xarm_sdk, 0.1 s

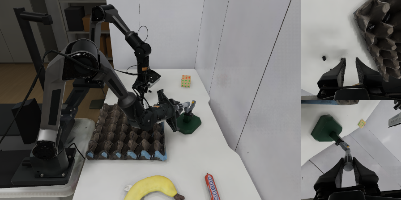R 417 -97 148, 66 69 -30, -35 64 69, 24. L 279 148 72, -1 2 -100, -53 -85 -1, 27. Camera 285 -711 598, 3 83 -56, 100 -3 0
right.set_servo_cartesian([417.2, -97.1, 148.0, 113.8, 41.1, 152.3])
right.set_gripper_position(203)
left.set_servo_cartesian([278.8, 148.3, 72.0, -179.5, 1.2, -32.2])
left.set_gripper_position(231)

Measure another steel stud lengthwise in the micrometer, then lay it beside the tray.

right.set_servo_cartesian([417.1, -97.0, 148.0, 113.8, 41.1, 152.3])
right.set_gripper_position(148)
left.set_servo_cartesian([267.5, 192.4, 55.4, -179.6, 0.5, -51.5])
left.set_gripper_position(224)
